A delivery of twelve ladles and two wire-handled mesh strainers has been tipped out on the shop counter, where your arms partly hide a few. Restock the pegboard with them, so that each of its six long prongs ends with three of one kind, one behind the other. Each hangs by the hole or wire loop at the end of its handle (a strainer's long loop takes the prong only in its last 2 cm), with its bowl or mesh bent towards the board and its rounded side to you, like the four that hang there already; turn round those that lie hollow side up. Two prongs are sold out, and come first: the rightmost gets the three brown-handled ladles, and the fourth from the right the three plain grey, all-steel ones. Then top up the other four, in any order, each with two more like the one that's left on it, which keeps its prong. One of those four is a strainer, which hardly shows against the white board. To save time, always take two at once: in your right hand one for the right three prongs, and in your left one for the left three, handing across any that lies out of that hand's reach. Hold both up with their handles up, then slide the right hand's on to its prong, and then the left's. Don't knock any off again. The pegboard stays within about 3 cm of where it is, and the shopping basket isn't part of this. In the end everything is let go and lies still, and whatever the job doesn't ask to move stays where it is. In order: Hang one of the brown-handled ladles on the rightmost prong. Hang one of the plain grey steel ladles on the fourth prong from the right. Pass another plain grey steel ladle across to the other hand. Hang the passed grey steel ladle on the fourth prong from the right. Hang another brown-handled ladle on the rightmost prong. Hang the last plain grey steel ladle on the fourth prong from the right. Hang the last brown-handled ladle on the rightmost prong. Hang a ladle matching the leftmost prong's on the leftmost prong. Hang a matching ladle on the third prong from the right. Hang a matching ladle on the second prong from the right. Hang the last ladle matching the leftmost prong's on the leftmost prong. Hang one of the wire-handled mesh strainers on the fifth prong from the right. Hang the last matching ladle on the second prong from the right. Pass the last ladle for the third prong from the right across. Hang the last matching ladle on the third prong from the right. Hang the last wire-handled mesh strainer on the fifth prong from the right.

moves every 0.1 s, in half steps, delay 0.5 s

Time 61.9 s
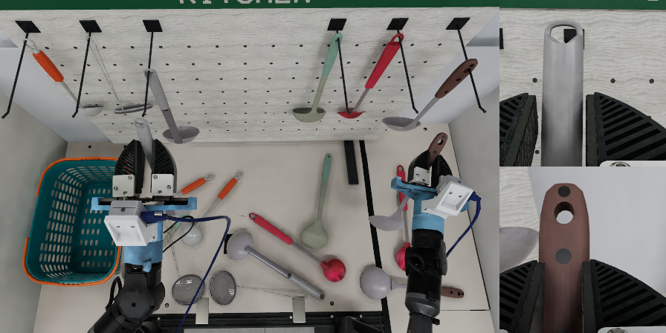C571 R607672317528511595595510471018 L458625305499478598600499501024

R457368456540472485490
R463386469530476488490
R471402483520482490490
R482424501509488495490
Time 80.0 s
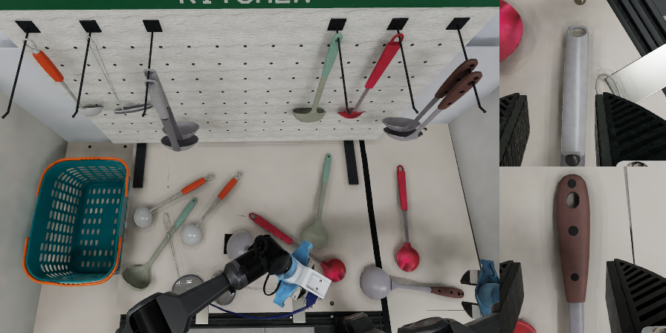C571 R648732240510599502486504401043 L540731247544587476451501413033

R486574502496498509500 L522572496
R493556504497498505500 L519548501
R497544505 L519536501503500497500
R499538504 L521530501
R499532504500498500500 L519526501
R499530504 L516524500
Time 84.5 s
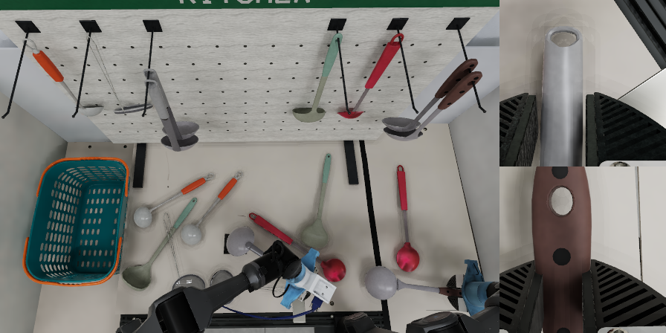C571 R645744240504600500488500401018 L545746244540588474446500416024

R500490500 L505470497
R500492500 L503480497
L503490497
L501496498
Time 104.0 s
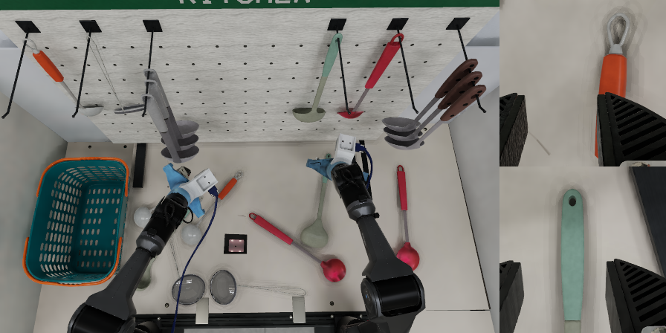C571 R564735332510589544597501476043 L458736320504584555552545428035

R509534504 L505526503493500498500
R509530502 L503520505
R509528502 L504518507
R510524499 L504516507
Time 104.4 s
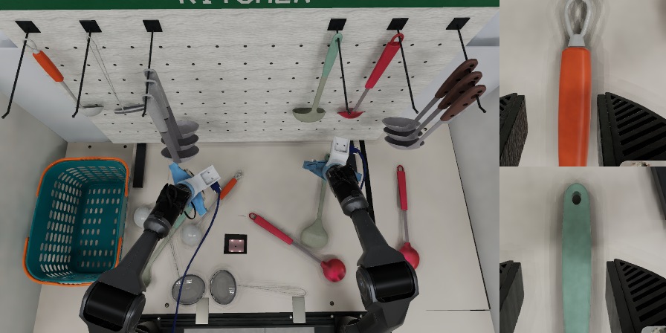C571 R564744334510589544597500477043 L459745320503592540552533421035

R511524501 L506514507
R509522502 L506512509
R509522502 L507512511
R508516500 L506508509
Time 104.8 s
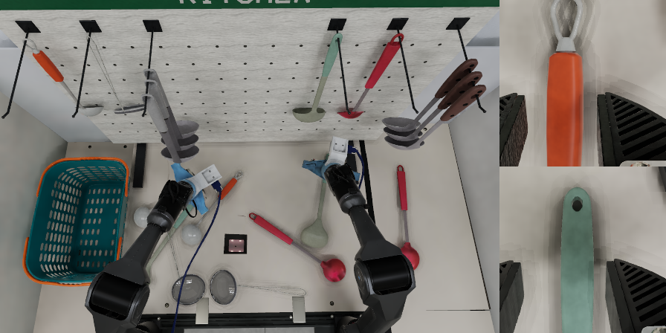C571 R564748336510589544597500477043 L459749320504593536552529420035

R508510498 L504504507
R508506498 L503502505
R505506497 L503502503
R507504496 L505502503
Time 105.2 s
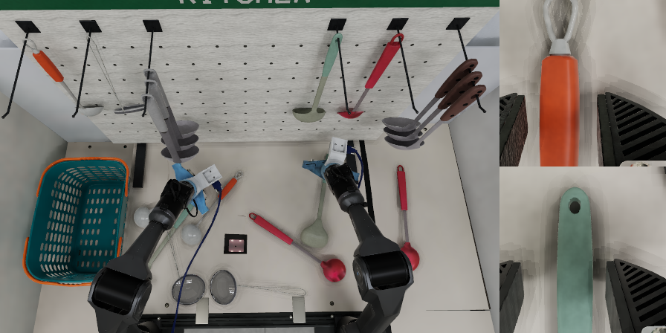C571 R564751336510590543597500477043 L460752321503593536552529420035

R507504496 L505502503
R505506497 L502502501
R503506495
R501504496
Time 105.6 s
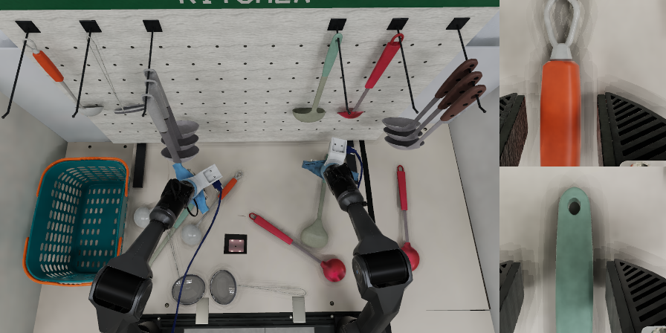C571 R565752337510590543597500477043 L460753322504593536552529420035

R501504498
R499502498
hold
hold
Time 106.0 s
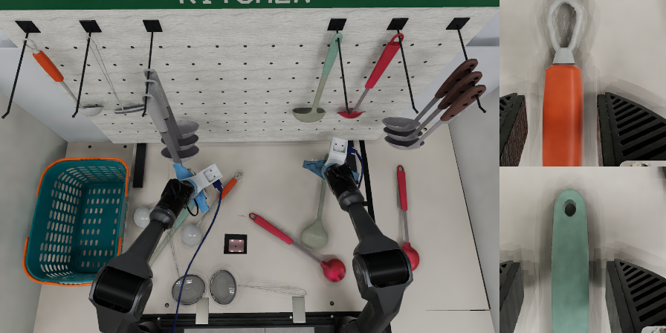C571 R565752337511589543597500476043 L460753322504593537552529420035

L501502496
R500500500498500501460 L501502498500500500465
R500500500498500501460 L499502498500500500465
R500500500500500500471 L499500498500500500479
R500500500500500500481 L499500498500500500480
R500500500498500501481 L499500498500500500480
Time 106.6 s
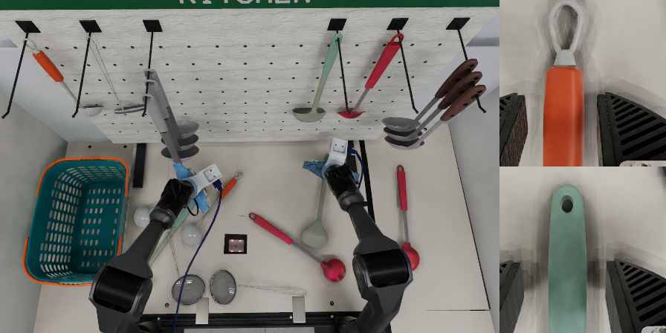C571 R565753336511590543597500476043 L460753322504593537553529420035

R500500500498500501481
R499470498 L497474488
R501442498 L494450477
R501420498 L492428471
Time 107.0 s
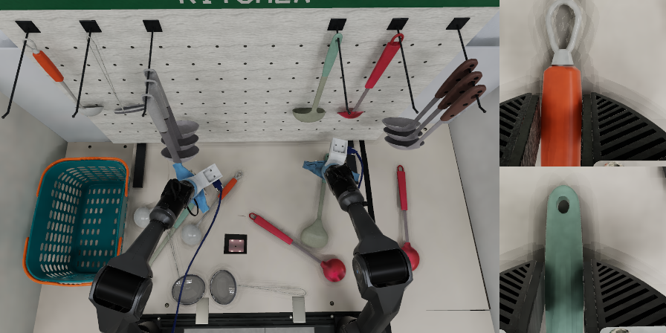C571 R565753336511590543597500476020 L460753322504593537553529420020

R500402500 L490416472
R500426500 L493438481
R500456500 L497462490
R499478498 L500478500
R499486498 L501482504
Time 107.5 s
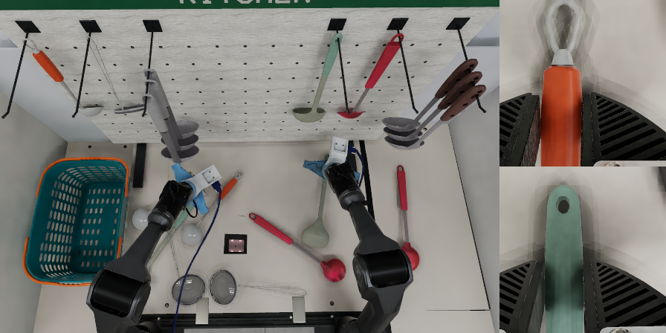C571 R565750336511591541597499476020 L459750320504593536553529420020

R500486500 L501482504
R501484502 L501482504
R501486502 L502484506
R501488502 L502486506
